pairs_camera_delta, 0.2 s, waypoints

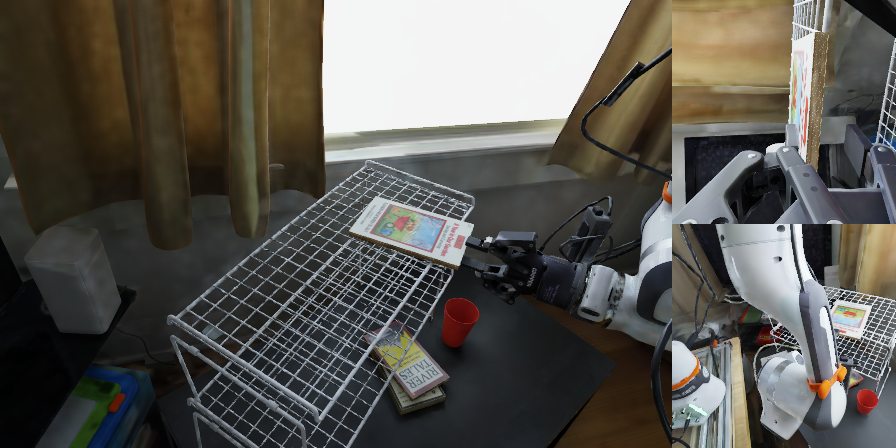R 226 48 756, -87 -31 38, -3 81 59, 40. Camera 869, 7 -79 -61

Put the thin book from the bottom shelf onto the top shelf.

position x=+22 y=+7 z=-17 rotation rx=+0.5 ry=-0.9 rz=+0.0 grip=-1
